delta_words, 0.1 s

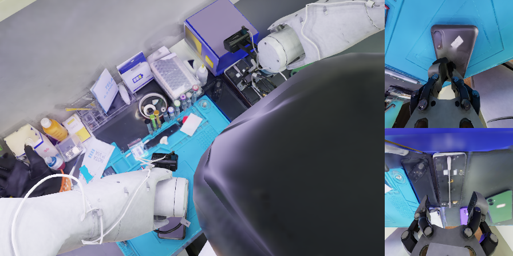R 179 847 424, -12 98 17, 81 0 59, 96. L -62 877 60, 0 100 0, 100 0 -6, 0. Camera 906, 0 95 30, 100 0 0

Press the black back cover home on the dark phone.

R right 0 L left 1 down 3 near 1 tipaway 0
